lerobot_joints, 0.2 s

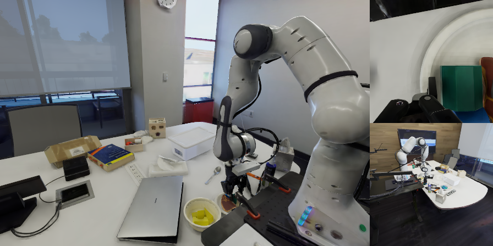R joints -3 44 -3 -144 10 169 -7, 302 -43 34, -33 4 -94, 17 99 -2, 56. Camera -87 580 657, 74 -57 -35, -60 -80 3
{"j1.pos": -2.8, "j2.pos": 43.7, "j3.pos": -2.7, "j4.pos": -143.8, "j5.pos": 10.2, "j6.pos": 168.9, "j7.pos": -6.5, "grip.pos": 63}

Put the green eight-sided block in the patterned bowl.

{"j1.pos": -4.4, "j2.pos": 44.4, "j3.pos": -2.0, "j4.pos": -143.5, "j5.pos": 9.8, "j6.pos": 169.9, "j7.pos": -8.2, "grip.pos": 64}
